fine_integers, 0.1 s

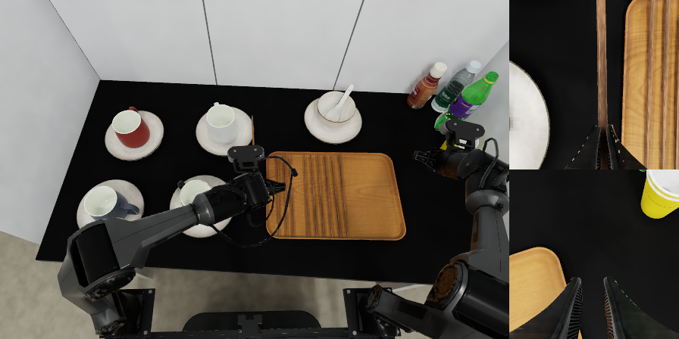R 336 -461 149, 54 -16 -83, -29 -96 0, 16. L 274 -14 110, 38 -4 -92, 4 -100 6, 5. Camera -25 -16 832, 44 0 -90, 0 -100 0
33597,-46107,14889,28951,-4368,8863,1579,27388,-1440,11045,30291,796,5938,506

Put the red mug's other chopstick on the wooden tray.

33686,-46204,15358,28850,-4324,9062,1620,25990,-4908,10059,30113,719,5861,0
